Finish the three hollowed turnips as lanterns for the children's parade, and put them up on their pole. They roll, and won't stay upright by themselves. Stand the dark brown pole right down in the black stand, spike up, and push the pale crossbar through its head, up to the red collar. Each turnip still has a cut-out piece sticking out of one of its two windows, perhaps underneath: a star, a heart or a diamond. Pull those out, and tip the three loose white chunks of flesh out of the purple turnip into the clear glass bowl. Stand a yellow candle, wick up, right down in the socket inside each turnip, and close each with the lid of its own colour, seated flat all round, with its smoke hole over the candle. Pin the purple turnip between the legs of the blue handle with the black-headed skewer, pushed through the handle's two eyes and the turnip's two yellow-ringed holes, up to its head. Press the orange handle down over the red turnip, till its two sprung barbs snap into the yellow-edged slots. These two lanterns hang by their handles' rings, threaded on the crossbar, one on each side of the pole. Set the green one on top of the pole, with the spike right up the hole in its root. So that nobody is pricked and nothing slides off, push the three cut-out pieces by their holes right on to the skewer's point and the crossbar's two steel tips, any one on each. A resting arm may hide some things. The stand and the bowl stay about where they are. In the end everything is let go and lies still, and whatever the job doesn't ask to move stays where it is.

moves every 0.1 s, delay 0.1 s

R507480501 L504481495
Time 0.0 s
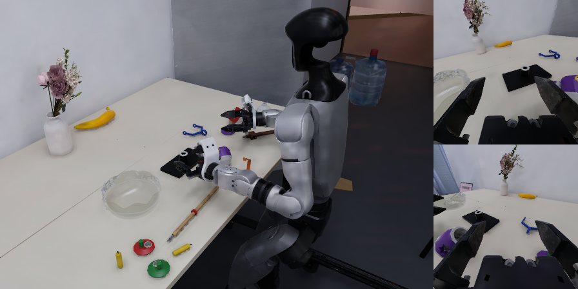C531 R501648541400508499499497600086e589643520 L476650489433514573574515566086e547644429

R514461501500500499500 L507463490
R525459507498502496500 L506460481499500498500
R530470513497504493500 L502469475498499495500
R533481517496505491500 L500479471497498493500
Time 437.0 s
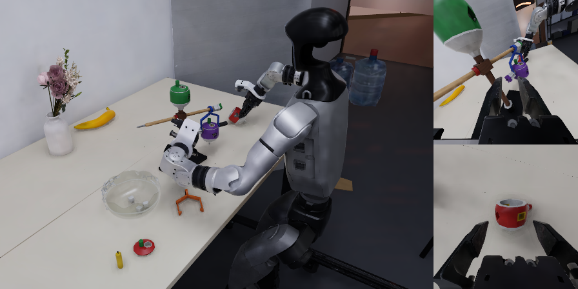C531 R521662582446584513523500597078e579612551 L482633502524501597590538478026e510631435

R495508504
R494509503
R497506503
R498505502
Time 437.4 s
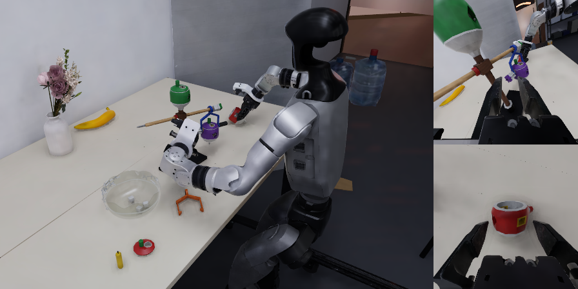C531 R519665583446583514523499597078e576614550 L482633502524501597590538478026e510631435

R497505502
R495506501
R495506502
R498505502
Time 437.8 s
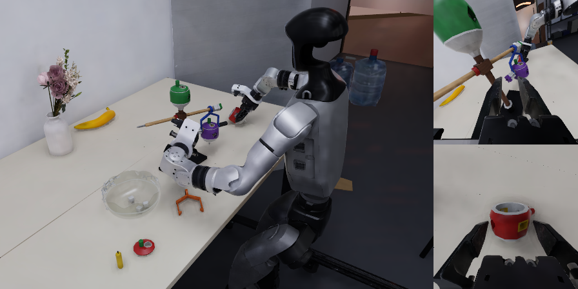C531 R518667584446583514524499597078e574615550 L482633502524501597590538478026e510631435

R499502502
hold
hold
hold
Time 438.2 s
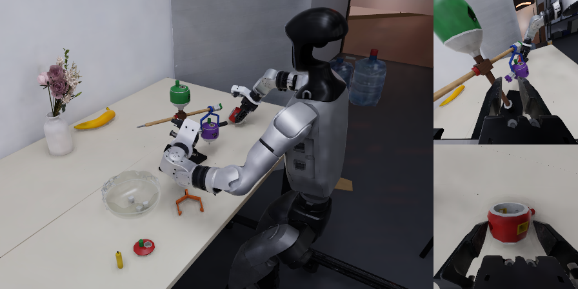C531 R517668584447583514524499597078e573615550 L482633502524501597590538478026e510631435

R499500499500499500467
R500500499500499500467
R500500500500500500480
R500500500500500500486
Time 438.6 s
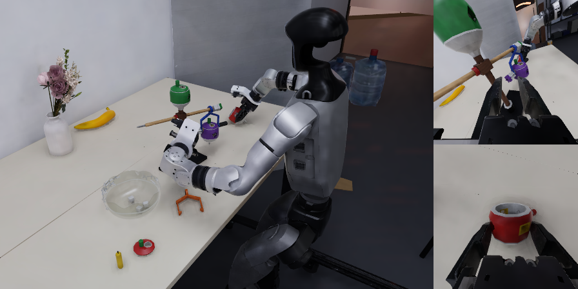C531 R517668584447583514523499597060e573615550 L482633502524501597590538478026e510631435

R500500500500500500486
R500500500500500500486
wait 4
R500486499501499500490
R501472498
R502473489505493503490
R503482483509489507490
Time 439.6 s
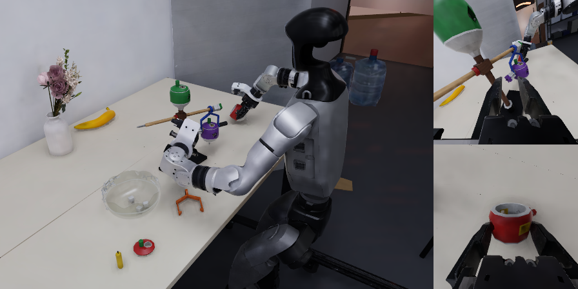C531 R518663584447584515522497598060e576613550 L482633502524501597590538478026e510631435

R502490477511484509490
R497487476512482511490
R494485478512481512490
R496486479511481511490
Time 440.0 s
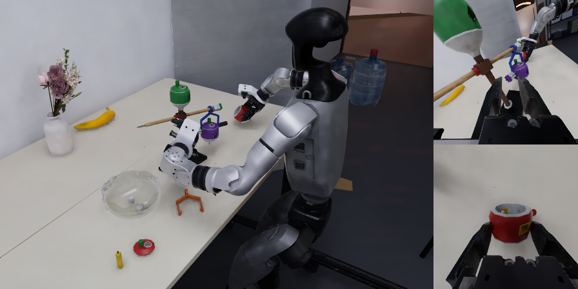C531 R522662576440579514505486599060e587613550 L482633502524501597590538478026e510631435

R496486481511480511490
R497487482511480510490
R497487482511480510490
R497488482511480509490
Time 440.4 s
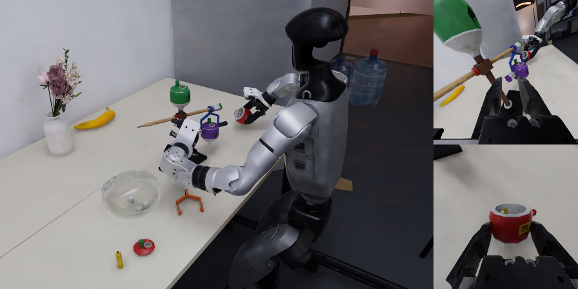C531 R522660569430571506484475596060e594612548 L482633502524501597590538478026e510631435

R498488482511480509490
R498489481511479509490
R499490481511479508490
R499490481511480508490
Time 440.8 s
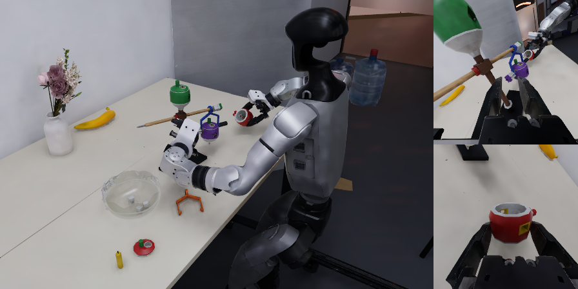C531 R522658561423563496465463586060e598612547 L482633502524501597590538478026e510631435

R501492482511481508490
R502493481510481507490
R502493481511481507490
R502494480511481506490
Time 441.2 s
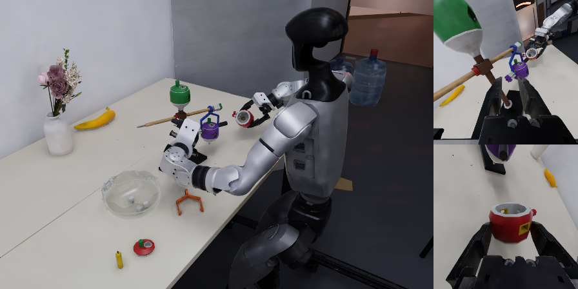C531 R522655554419557485450449570060e599612547 L482633502524501597590538478026e510631435

R502494480511481506490
R502494480511481506490
R501494480512481506490
R501493479512482507490
